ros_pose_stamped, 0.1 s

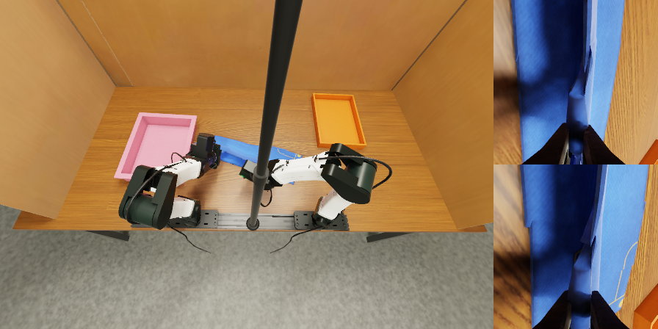R 211 -62 57, 63 -18 -75, 74 -17 66, 11. L 293 172 61, 66 -19 -73, 71 -18 69, 11. Camera -177 48 854, 46 -1 -89, 1 -100 2
right_pose: {position: {x: 0.2111, y: -0.0622, z: 0.0568}, orientation: {x: 0.736, y: 0.580, z: 0.204, w: 0.284}}
right_gripper: {position: 0.0114}
left_pose: {position: {x: 0.2928, y: 0.1721, z: 0.0615}, orientation: {x: 0.734, y: 0.569, z: 0.220, w: 0.297}}
left_gripper: {position: 0.0109}

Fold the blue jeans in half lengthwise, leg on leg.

right_pose: {position: {x: 0.2098, y: -0.0654, z: 0.0480}, orientation: {x: 0.739, y: 0.566, z: 0.213, w: 0.298}}
right_gripper: {position: 0.0000}
left_pose: {position: {x: 0.2820, y: 0.1760, z: 0.0433}, orientation: {x: 0.742, y: 0.562, z: 0.222, w: 0.291}}
left_gripper: {position: 0.0000}
